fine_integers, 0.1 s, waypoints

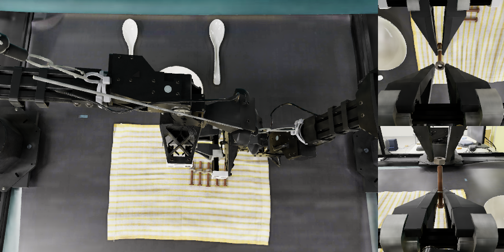R 3 25 95, 0 100 3, 100 0 -1, 4. L 3 33 153, -1 4 -100, -100 0 1, 12. Camera -162 6 797, 27 1 -96, 2 -100 -1
262,2507,9504,-11858,-11816,-12189,422,284,3275,15277,-22064,22068,550,1164

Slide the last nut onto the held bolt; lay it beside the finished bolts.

296,2462,9427,-11891,-11804,-12142,0,284,3203,14468,-22061,22079,547,0
